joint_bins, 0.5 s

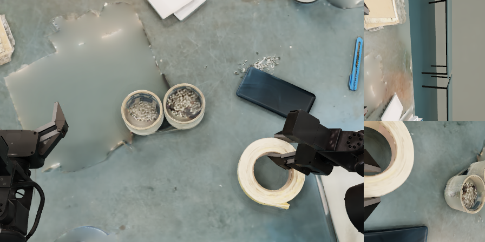R joints 16 -35 2 -129 16 49 64, 335 -231 50, 28 49 -83, 87 -49 0, 35. L joints 17 11 3 -135 10 37 -4, 468 221 189, 96 -15 -23, -16 -99 0, 107. Camera 195 -9 946, 24 -4 -97, -16 -99 0

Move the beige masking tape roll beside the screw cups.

116 155 170 103 156 189 102 0 128 128 128 128 128 128 128 255
